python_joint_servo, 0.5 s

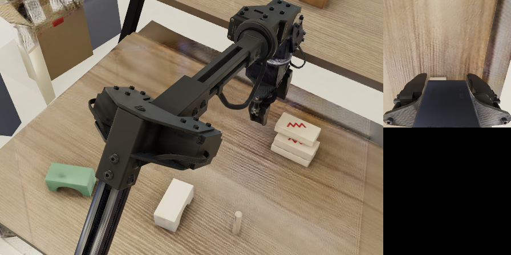R joints 0 39 -29 1 77 -91, 451 5 65, 3 -1 -100, 100 2 3, 50. Camera -4 -161 591, 52 35 -78, 55 -83 0
arm.servo_j([0.006, 0.679, -0.498, 0.023, 1.349, -1.592])
arm.gripper.move(0.050)

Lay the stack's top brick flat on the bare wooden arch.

arm.servo_j([-0.049, 0.628, -0.445, 0.027, 1.367, -1.638])
arm.gripper.move(0.051)
